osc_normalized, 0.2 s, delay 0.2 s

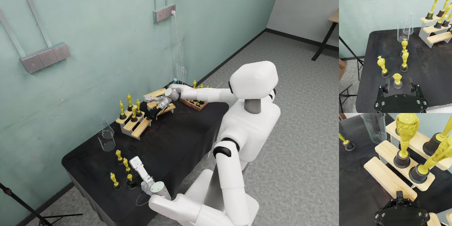R 626 56 90, 40 59 -70, 83 -56 1, 0. L 345 462 167, 84 -10 -54, -12 -99 0, 51. Camera -118 752 1115, 45 -57 -69, -78 -62 0

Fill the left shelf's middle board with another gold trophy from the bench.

[0.002, 0.001, 0.002, 0.000, 0.000, 0.000, 1.00, 0.003, -0.003, -0.001, 0.000, 0.000, 0.000, -0.49]
